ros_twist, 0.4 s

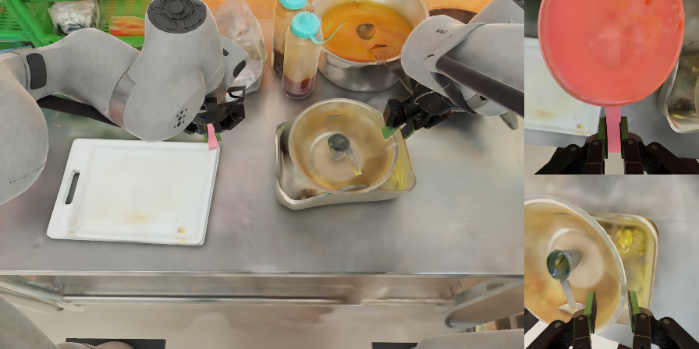R 478 -265 145, -2 31 -95, 13 -94 -31, 40. L 430 108 216, 12 2 -99, 12 -99 0, 17. Camera 2 -10 924, 43 3 -90, 1 -100 -2

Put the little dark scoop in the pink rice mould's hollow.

right_twist: {linear: {x: -0.072, y: 0.149, z: 0.001}, angular: {x: -0.49, y: -0.10, z: 0.23}}
right_gripper: {position: 0.040}
left_twist: {linear: {x: 0.000, y: 0.000, z: 0.000}, angular: {x: 0.00, y: 0.00, z: 0.00}}
left_gripper: {position: 0.000}
